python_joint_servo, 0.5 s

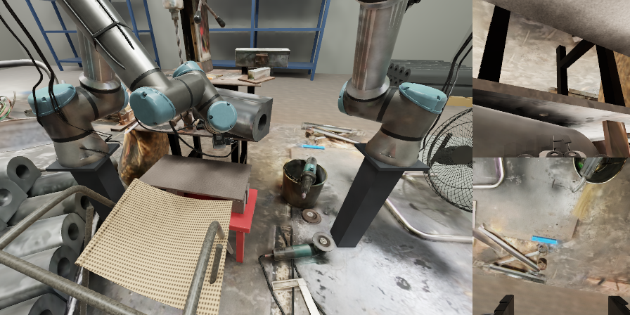R joints 46 -126 110 -96 -71 -41, 379 -607 416, 48 0 -88, 0 100 0, 88. L joints -24 -65 116 -91 -47 -149, 148 105 48, 85 23 -47, -26 97 1, 0. Camera -560 -1 379, 82 0 -57, 0 -100 0
right.servo_j([0.798, -2.197, 1.925, -1.673, -1.233, -0.712])
right.gripper.move(0.088)
left.servo_j([-0.422, -1.141, 2.025, -1.590, -0.825, -2.603])
left.gripper.move(0.000)

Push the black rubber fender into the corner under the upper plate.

left.servo_j([-0.414, -1.146, 2.031, -1.601, -0.808, -2.596])
